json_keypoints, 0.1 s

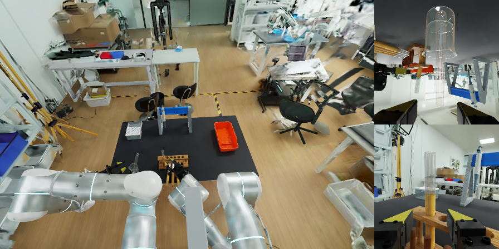R 596 125 105, 79 62 -1, 62 -79 1, 44. L 553 446 160, 57 -81 -14, 82 57 0, 44. Camera -112 23 1243, 69 -5 -72, -8 -100 -1
{"right": {"points": [501.8, 51.3, 106.7, 576.7, 150.4, 105.3, 616.0, 100.1, 105.7]}, "left": {"points": [484.9, 543.1, 176.6, 579.2, 464.0, 159.9, 526.5, 427.2, 159.8]}}

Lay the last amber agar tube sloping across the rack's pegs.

{"right": {"points": [506.4, 54.0, 107.2, 581.2, 153.1, 105.5, 620.6, 102.7, 106.0]}, "left": {"points": [484.8, 543.0, 176.5, 579.5, 464.1, 159.8, 526.0, 426.8, 159.7]}}
